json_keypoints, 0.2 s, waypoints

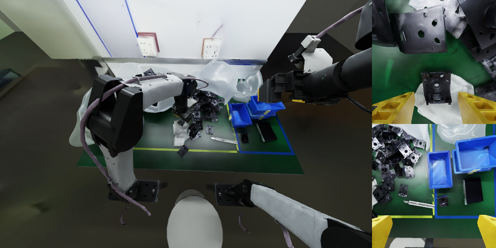R 272 -271 300, 46 2 -89, 1 -100 -2, 94. L 356 34 37, 2 -1 -100, -59 -81 -1, 47. Camera 43 -1 536, 48 3 -88, 4 -100 -1
{"right": {"points": [216.9, -273.0, 406.9, 271.7, -213.6, 301.5, 272.3, -327.6, 299.2]}, "left": {"points": [352.9, 35.2, 157.3, 336.3, 7.2, 37.1, 375.4, 61.3, 37.6]}}

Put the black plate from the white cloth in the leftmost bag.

{"right": {"points": [216.9, -273.0, 407.0, 271.8, -213.6, 301.6, 272.3, -327.6, 299.3]}, "left": {"points": [352.6, 35.0, 133.7, 332.1, 8.4, 13.7, 370.5, 63.5, 13.7]}}
